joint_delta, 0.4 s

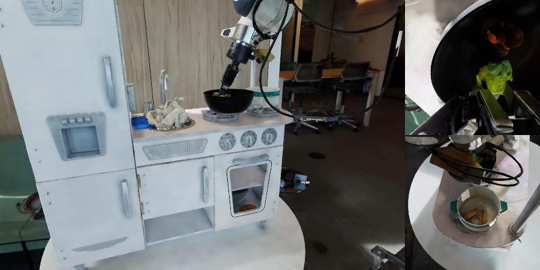R joints -7 18 8 -86 22 112 -65, 696 85 539, 15 38 -91, -86 51 7, 26. Camera 1 543 669, 83 -45 -32, -48 -87 -3

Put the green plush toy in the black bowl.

R503475502414495575489518
